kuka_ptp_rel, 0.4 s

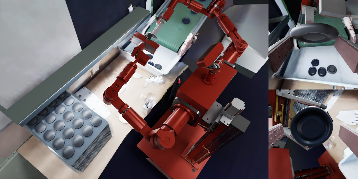R joints 6 59 16 -56 140 82 -4, 471 -153 418, -7 88 -48, 52 -38 -76, 89. L joints -19 89 0 -81 -94 28 -3, 470 -130 408, 28 -87 -40, -95 -20 -23, 66. Camera -89 661 1281, 36 -40 -85, -74 -67 0

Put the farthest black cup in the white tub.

R: PTP_REL {A1 -0.25, A2 0.23, A3 -0.07, A4 -0.24, A5 -0.12, A6 -0.52, A7 0.03}
R: GRIP(88.4)
L: GRIP(54.3)
